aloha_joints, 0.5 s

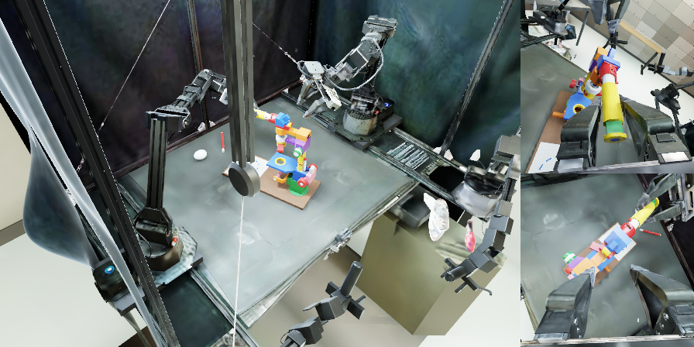R joints 23 -7 0 -38 77 46, -41 -67 337, 42 52 -75, 89 -40 22, 45. L joints 36 32 -26 -73 108 71, 89 9 285, -95 -23 -23, -32 81 50, 23. Camera -682 661 1017, 54 -46 -71, -66 -75 0
[0.627, 0.565, -0.453, -1.281, 1.886, 1.246, 0.38, 0.406, -0.128, 0.007, -0.655, 1.345, 0.804, 0.75]

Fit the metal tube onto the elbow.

[0.624, 0.564, -0.432, -1.283, 1.883, 1.246, 0.00, 0.406, -0.128, 0.007, -0.655, 1.345, 0.804, 0.74]
